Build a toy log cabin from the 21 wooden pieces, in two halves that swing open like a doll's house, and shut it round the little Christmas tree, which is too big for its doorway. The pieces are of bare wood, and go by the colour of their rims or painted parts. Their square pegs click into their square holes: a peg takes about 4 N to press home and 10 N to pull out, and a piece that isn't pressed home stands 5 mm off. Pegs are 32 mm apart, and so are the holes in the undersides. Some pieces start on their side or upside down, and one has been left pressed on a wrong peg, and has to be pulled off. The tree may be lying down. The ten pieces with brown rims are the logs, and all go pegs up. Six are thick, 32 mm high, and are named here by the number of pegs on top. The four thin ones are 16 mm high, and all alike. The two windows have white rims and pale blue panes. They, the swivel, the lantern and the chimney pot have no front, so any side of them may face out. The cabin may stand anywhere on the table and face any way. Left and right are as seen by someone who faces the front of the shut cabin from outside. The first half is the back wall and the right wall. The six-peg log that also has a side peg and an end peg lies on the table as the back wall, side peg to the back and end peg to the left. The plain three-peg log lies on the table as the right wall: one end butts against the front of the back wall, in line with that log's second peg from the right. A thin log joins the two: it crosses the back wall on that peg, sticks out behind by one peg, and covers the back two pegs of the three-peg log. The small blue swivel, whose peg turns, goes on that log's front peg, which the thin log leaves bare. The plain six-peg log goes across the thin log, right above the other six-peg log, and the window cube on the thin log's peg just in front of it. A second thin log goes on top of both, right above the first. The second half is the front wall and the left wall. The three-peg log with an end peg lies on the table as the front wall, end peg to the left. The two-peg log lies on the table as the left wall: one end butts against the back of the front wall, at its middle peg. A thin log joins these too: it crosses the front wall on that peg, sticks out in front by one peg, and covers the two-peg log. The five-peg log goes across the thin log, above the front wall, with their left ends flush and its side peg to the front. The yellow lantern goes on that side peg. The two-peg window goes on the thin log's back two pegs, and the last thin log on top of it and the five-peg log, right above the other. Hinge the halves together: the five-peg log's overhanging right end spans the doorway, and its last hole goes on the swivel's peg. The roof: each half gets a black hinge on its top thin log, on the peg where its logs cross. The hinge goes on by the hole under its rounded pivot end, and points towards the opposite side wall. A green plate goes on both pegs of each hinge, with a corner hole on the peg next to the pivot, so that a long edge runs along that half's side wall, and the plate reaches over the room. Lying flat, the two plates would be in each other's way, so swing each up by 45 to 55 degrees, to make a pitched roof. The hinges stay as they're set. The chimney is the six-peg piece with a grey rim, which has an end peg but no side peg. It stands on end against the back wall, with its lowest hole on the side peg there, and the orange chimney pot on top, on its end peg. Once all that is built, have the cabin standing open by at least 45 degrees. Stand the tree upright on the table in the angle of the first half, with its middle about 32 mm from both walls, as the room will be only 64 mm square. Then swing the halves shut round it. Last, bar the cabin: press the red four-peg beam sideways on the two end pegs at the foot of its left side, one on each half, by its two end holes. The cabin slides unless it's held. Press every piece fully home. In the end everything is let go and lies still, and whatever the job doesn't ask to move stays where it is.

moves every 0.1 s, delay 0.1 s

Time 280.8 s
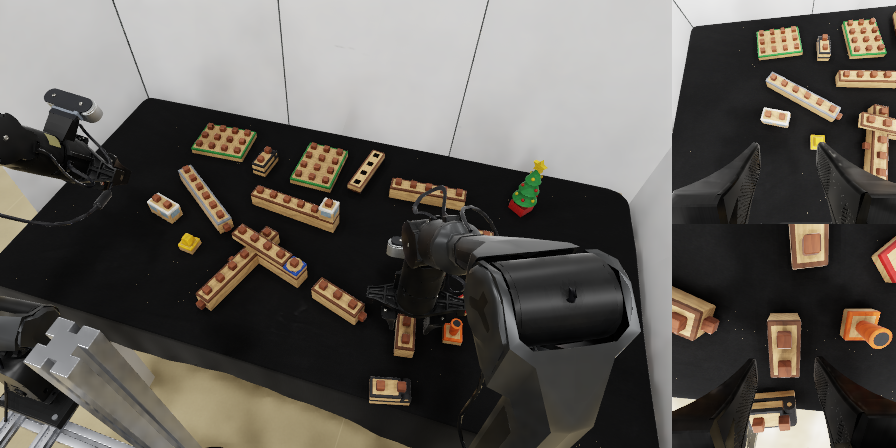C551 R529672338499600500599501484047 L408632384516579559595505468048

L487498499504492498500
L489498499504492498500
L489498499504492498500
L489498499504492498500
L489498500504492498500
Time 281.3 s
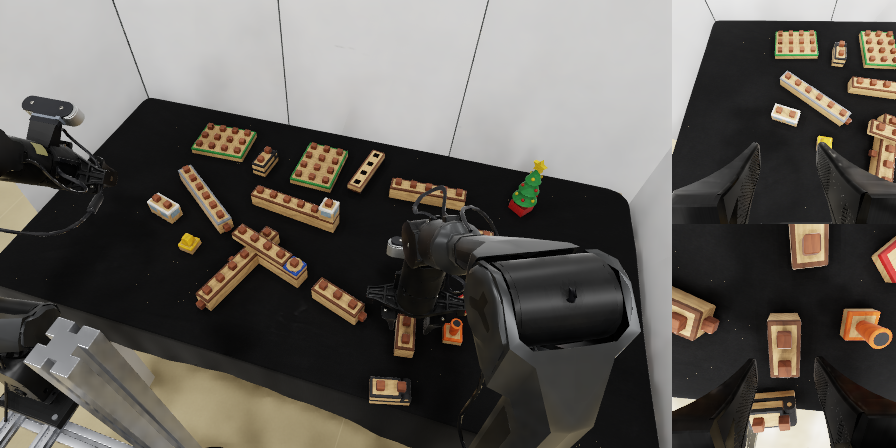C551 R529672338499600500599501484047 L404632382512577563597502478048

L489498500504493499500
L490498500504494499500
L493498501503496500500
L495498502503497500500
L497498503
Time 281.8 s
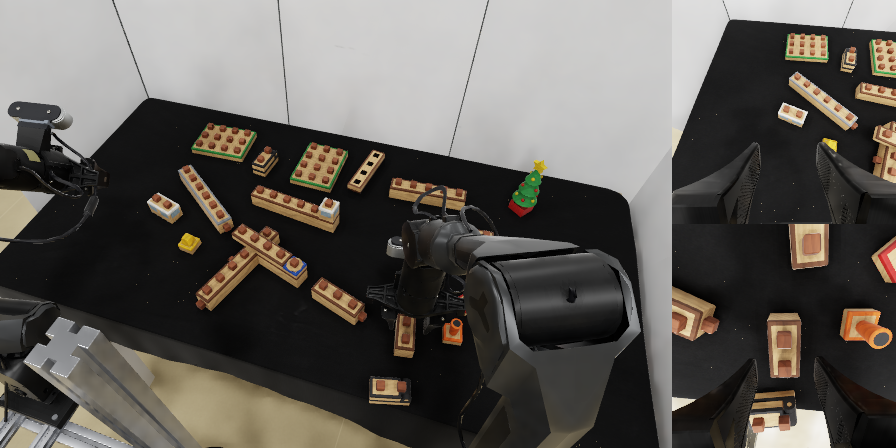C551 R529672338499600500599501484047 L402633382510576565599501483048

L497498503
L497498502
L498498502
L498498502
L499498502
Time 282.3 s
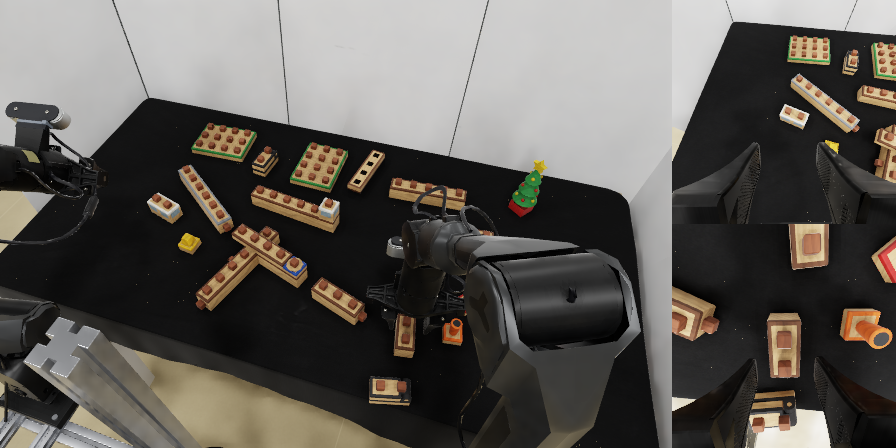C551 R529672338499600500599501484047 L402632382509575566599502484048

hold
hold
hold
hold
R501508501
R501515502
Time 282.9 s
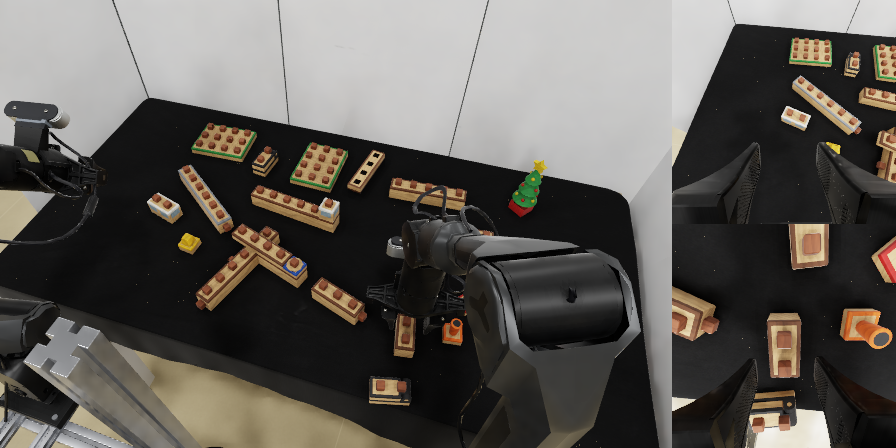C551 R529673338499600500599501484047 L401632382509574566599502485048

R501518502
R501514502501499499500
R501511502
R501509502
R501509501
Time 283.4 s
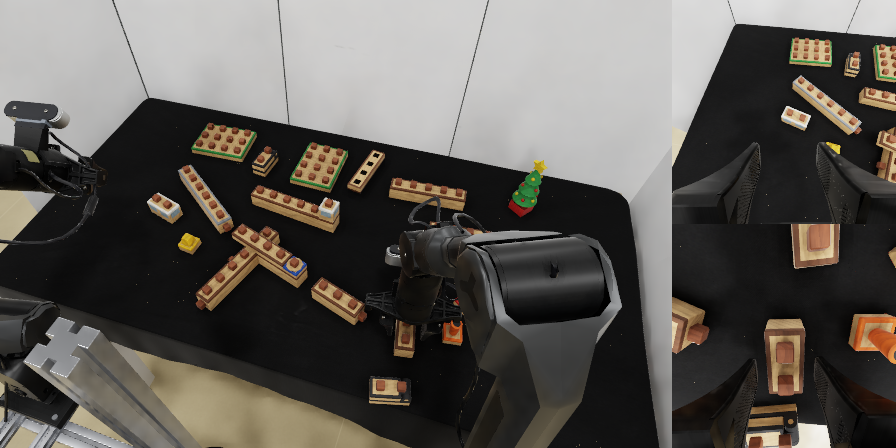C551 R529679338499600500599501484047 L401632382509574566599502485048

R501509501
R501508501
R501507501
R502506501
R502504501
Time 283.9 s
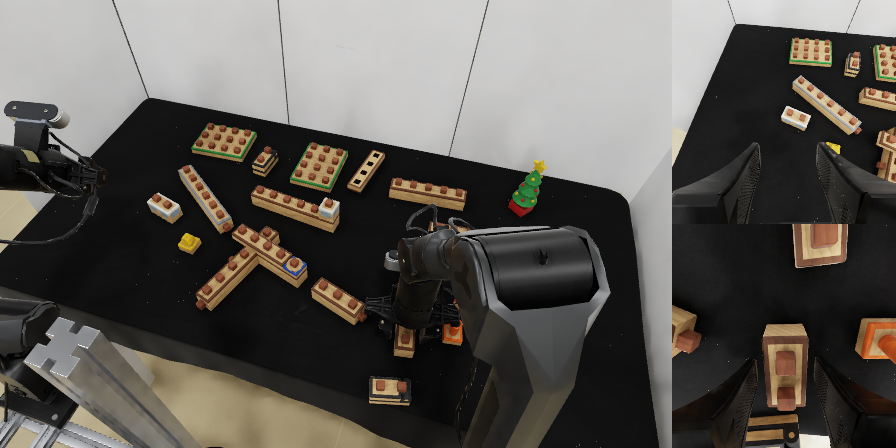C551 R529682338500600500599500484047 L401632382509574566599502485048

R501502501
R502501501500499499460
R502500501500499499460
R502500501500499499467
R501500501500499500470
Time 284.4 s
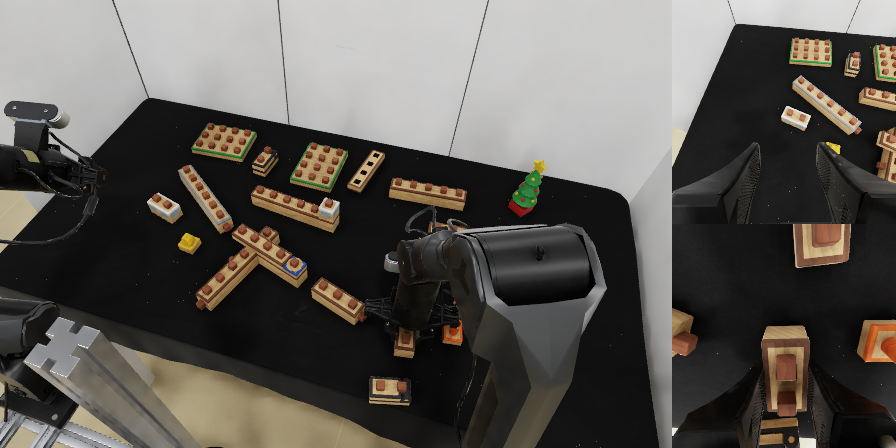C551 R529683338500600500599500484031 L401632382509574566599502485048

R501500501500499500470
R501500501500499500470
hold
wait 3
R500490501
R500480502
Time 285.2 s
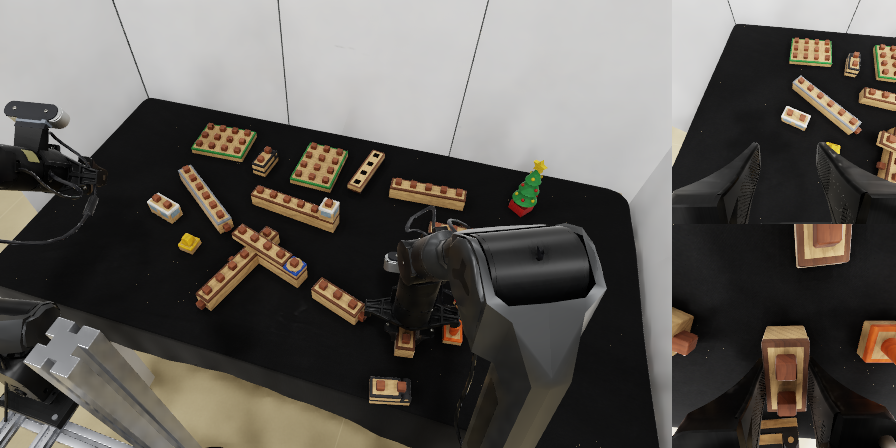C551 R529683338500600500599500485031 L401632382509574566599502485048

R495463505501503500490
R490450507501506500490
R476447509501512501490
R463448511500516501490
R457461509500519502490
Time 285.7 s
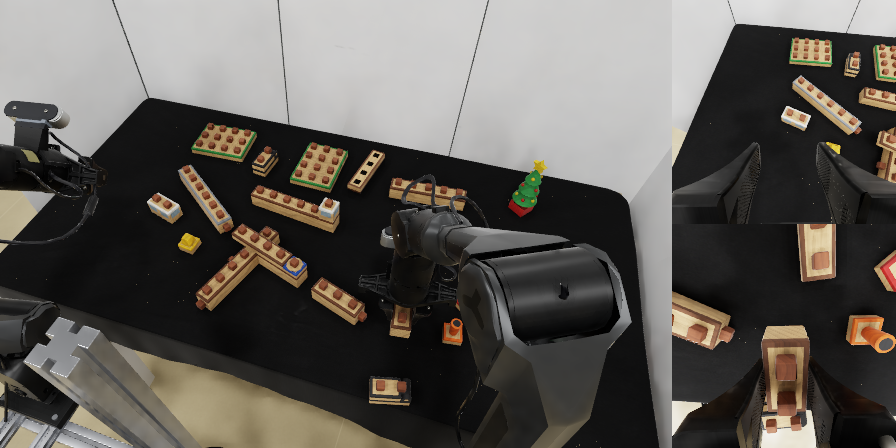C551 R523667343500600501598500478031 L401632382509574566599502485048

R455473506499519502490
R459482503499518502490
R459496501499518502490
R459508499498518502490
R459514498498517502490
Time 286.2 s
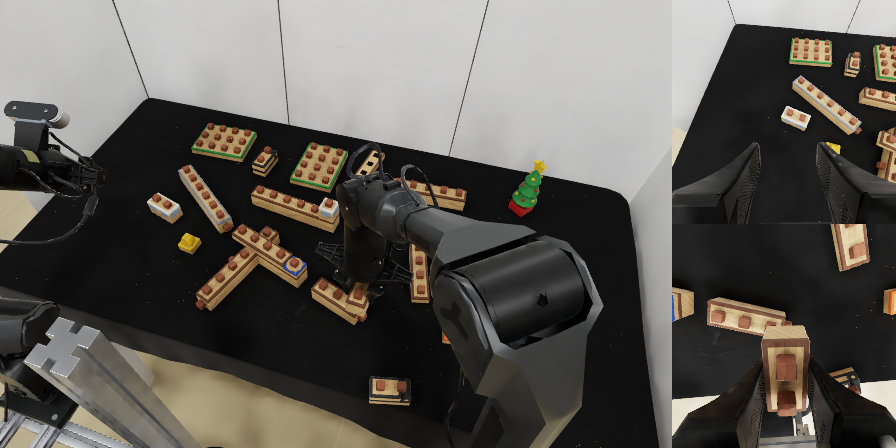C551 R507661345501600501591500458031 L401632382509574566599502485048

R463520498499515502490
R467521499501513502490
R472521500501512503490
R477517500501510503490
R483510500501508502490
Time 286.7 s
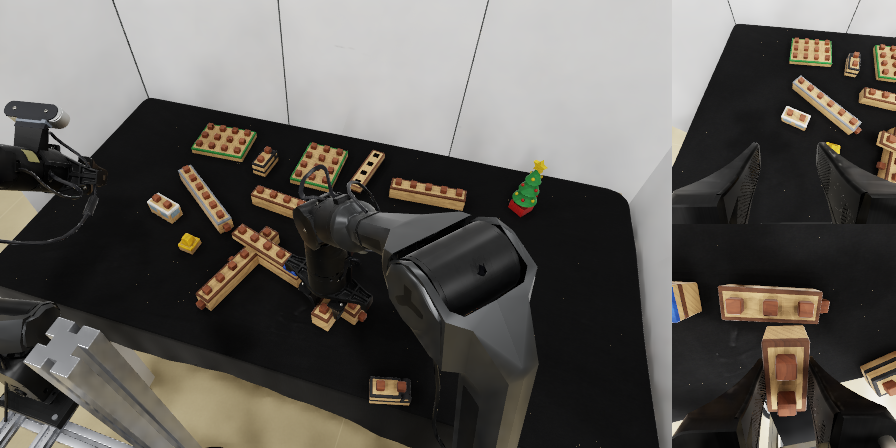C551 R496672344502600499583498444031 L401632382509574566599502485048

R488509500501505502490
R492509501501504502490
R494509501501503502490
R495509499501503502490
R496508498500503502490
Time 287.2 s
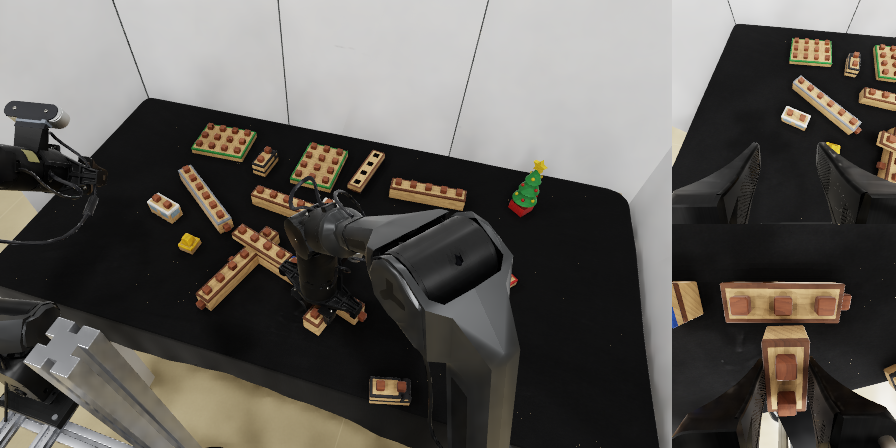C551 R494675345501600500582500442031 L401632382509574566599502485048

R497509497
R497509496
R498508496
R498504496
R498501497
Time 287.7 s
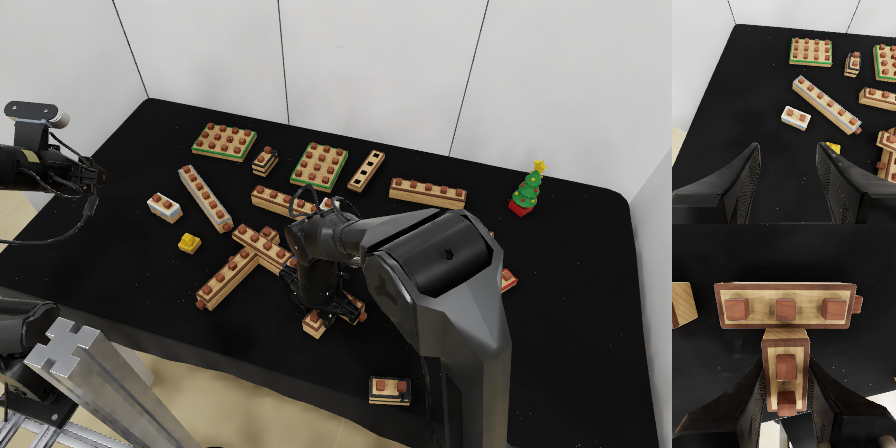C551 R494679345501600501582500442031 L401632382509574566599502485048

R498500497
R498500497
R498500497
R498500497
R499499498
R499499499
